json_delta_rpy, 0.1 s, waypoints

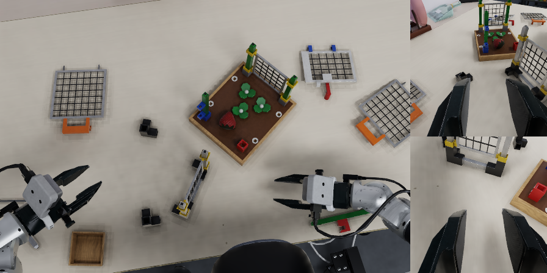R 220 -95 73, 22 89 -40, 97 -18 13, 33. L 253 248 174, 58 -76 -28, -80 -60 0, 33. Camera 81 62 938, 29 -2 -96, -8 -100 0

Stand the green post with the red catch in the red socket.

{"right": {"position": {"x": -45.8, "y": -68.5, "z": -25.8}, "rotation": {"roll": -31.6, "pitch": 8.2, "yaw": 9.0}}, "left": {"position": {"x": 0.1, "y": 0.7, "z": 0.5}, "rotation": {"roll": -0.4, "pitch": 0.1, "yaw": 0.3}, "grip": 0.41}}
